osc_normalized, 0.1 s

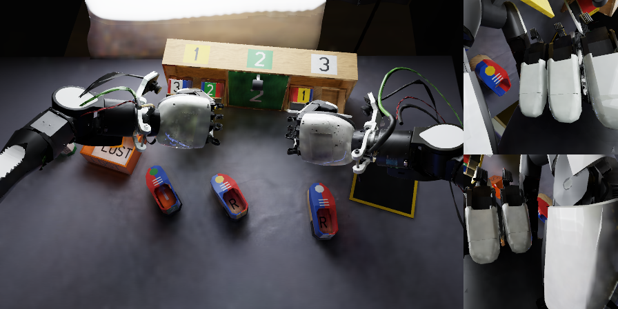R 513 -114 94, 28 0 -96, -4 -100 -1, 18, tips 40 93 66, 43 48 72, 22 73 5, 37 71 -9, 48 71 -25. L 531 137 93, 8 -2 -100, -8 -100 1, 19, tips 45 -93 69, 44 -47 71, 22 -72 11, 34 -72 -3, 47 -70 -18. Camera 173 51 726, 40 1 -92, 2 -100 0

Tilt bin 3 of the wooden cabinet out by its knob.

[-0.022, 0.003, -0.035, 0.000, 0.000, 0.000, 1.00, 0.000, 0.000, 0.000, 0.000, 0.000, 0.000, 0.000, 0.000, 0.000, 0.000, 0.000, 0.000, 0.000, 0.000, 0.000, -0.022, -0.001, -0.032, 0.003, 0.016, -0.007, 1.00, 0.000, 0.000, 0.000, 0.000, 0.000, 0.000, 0.000, 0.000, 0.000, 0.000, 0.000, 0.000, 0.000, 0.000, 0.000]
